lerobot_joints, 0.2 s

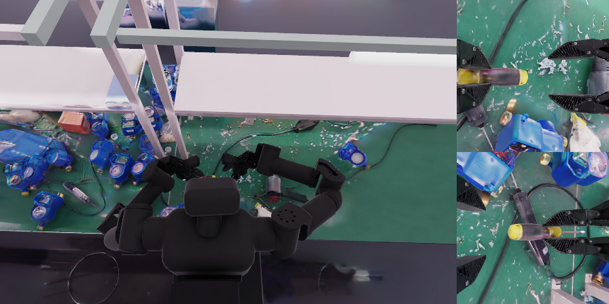R joints -61 -52 82 -119 -32 43 39, 363 -39 139, -5 53 -85, 100 9 -1, 60. L joints -7 35 -28 -126 -24 47 -77, 348 81 135, 5 -58 -82, -100 -8 0, 20. Camera -130 -44 1355, 46 -1 -89, 2 -100 2
{"right_j1.pos": -61.0, "right_j2.pos": -51.8, "right_j3.pos": 81.7, "right_j4.pos": -118.5, "right_j5.pos": -31.6, "right_j6.pos": 42.9, "right_j7.pos": 39.0, "right_grip.pos": 56, "left_j1.pos": -7.0, "left_j2.pos": 35.2, "left_j3.pos": -27.9, "left_j4.pos": -125.7, "left_j5.pos": -24.4, "left_j6.pos": 47.1, "left_j7.pos": -77.1, "left_grip.pos": 19}

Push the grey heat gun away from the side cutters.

{"right_j1.pos": -62.7, "right_j2.pos": -55.4, "right_j3.pos": 82.8, "right_j4.pos": -119.9, "right_j5.pos": -29.8, "right_j6.pos": 43.1, "right_j7.pos": 41.6, "right_grip.pos": 56, "left_j1.pos": -0.6, "left_j2.pos": 38.9, "left_j3.pos": -21.7, "left_j4.pos": -127.0, "left_j5.pos": -21.2, "left_j6.pos": 42.7, "left_j7.pos": -75.8, "left_grip.pos": 0}
